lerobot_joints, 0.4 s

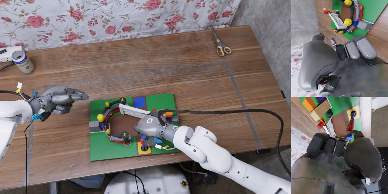R joints -52 -44 -32 -148 -58 -13 54, 370 -1 173, 2 -1 -100, -93 -38 -2, 17, tips -65 -151 223, -62 -178 225, -24 -140 128, -9 -151 127, 10 -155 115. L joints 35 59 12 -108 -40 54 -34, 536 192 261, -27 -93 -26, 51 9 -86, 27, tips -67 155 207, -65 190 208, -31 151 116, -11 156 108, 6 158 101. Camera 112 38 1037, 45 -8 -89, -17 -98 0
{"right_j1.pos": -52.2, "right_j2.pos": -44.0, "right_j3.pos": -32.0, "right_j4.pos": -147.8, "right_j5.pos": -58.4, "right_j6.pos": -13.4, "right_j7.pos": 54.4, "right_grip.pos": 18, "right_thumb_x.pos": -65.1, "right_thumb_y.pos": -151.2, "right_thumb_z.pos": 223.2, "right_index_x.pos": -62.1, "right_index_y.pos": -177.5, "right_index_z.pos": 225.5, "right_middle_x.pos": -23.8, "right_middle_y.pos": -140.1, "right_middle_z.pos": 127.6, "right_ring_x.pos": -8.9, "right_ring_y.pos": -151.2, "right_ring_z.pos": 126.9, "right_little_x.pos": 10.0, "right_little_y.pos": -154.8, "right_little_z.pos": 115.2, "left_j1.pos": 35.4, "left_j2.pos": 59.4, "left_j3.pos": 12.5, "left_j4.pos": -108.3, "left_j5.pos": -40.1, "left_j6.pos": 54.0, "left_j7.pos": -34.3, "left_grip.pos": 28, "left_thumb_x.pos": -66.7, "left_thumb_y.pos": 154.5, "left_thumb_z.pos": 207.5, "left_index_x.pos": -65.4, "left_index_y.pos": 189.6, "left_index_z.pos": 208.0, "left_middle_x.pos": -30.5, "left_middle_y.pos": 151.2, "left_middle_z.pos": 115.5, "left_ring_x.pos": -10.7, "left_ring_y.pos": 155.9, "left_ring_z.pos": 108.2, "left_little_x.pos": 5.9, "left_little_y.pos": 158.2, "left_little_z.pos": 101.2}

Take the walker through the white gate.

{"right_j1.pos": -52.1, "right_j2.pos": -44.2, "right_j3.pos": -31.8, "right_j4.pos": -147.6, "right_j5.pos": -57.9, "right_j6.pos": -12.9, "right_j7.pos": 54.1, "right_grip.pos": 39, "right_thumb_x.pos": -66.3, "right_thumb_y.pos": -149.2, "right_thumb_z.pos": 223.8, "right_index_x.pos": -62.8, "right_index_y.pos": -179.3, "right_index_z.pos": 226.1, "right_middle_x.pos": -23.8, "right_middle_y.pos": -140.1, "right_middle_z.pos": 127.6, "right_ring_x.pos": -8.9, "right_ring_y.pos": -151.2, "right_ring_z.pos": 126.9, "right_little_x.pos": 10.0, "right_little_y.pos": -154.8, "right_little_z.pos": 115.2, "left_j1.pos": 35.4, "left_j2.pos": 59.4, "left_j3.pos": 12.5, "left_j4.pos": -108.3, "left_j5.pos": -40.1, "left_j6.pos": 54.0, "left_j7.pos": -34.3, "left_grip.pos": 30, "left_thumb_x.pos": -66.7, "left_thumb_y.pos": 154.6, "left_thumb_z.pos": 207.4, "left_index_x.pos": -65.2, "left_index_y.pos": 189.2, "left_index_z.pos": 207.9, "left_middle_x.pos": -30.5, "left_middle_y.pos": 151.2, "left_middle_z.pos": 115.5, "left_ring_x.pos": -10.8, "left_ring_y.pos": 155.9, "left_ring_z.pos": 108.1, "left_little_x.pos": 5.9, "left_little_y.pos": 158.3, "left_little_z.pos": 101.1}
